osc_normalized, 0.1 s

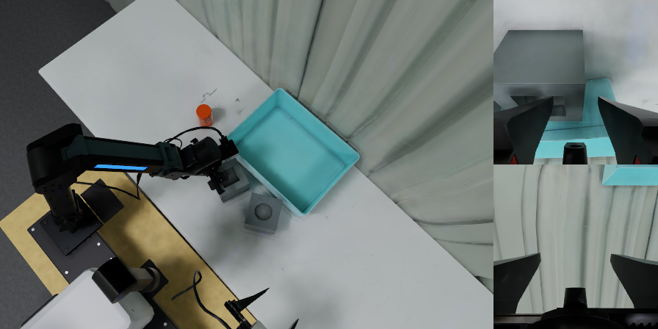R 251 -253 252, 100 2 -8, -2 100 -1, 85. L 392 117 77, 48 -14 -87, 26 97 -1, 52. Camera 239 -163 1101, 20 22 -96, 74 -67 0

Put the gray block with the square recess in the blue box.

[0.000, 0.000, 0.000, 0.000, 0.000, 0.000, -1.00, -0.004, 0.002, -0.002, 0.001, 0.004, 0.000, 0.73]
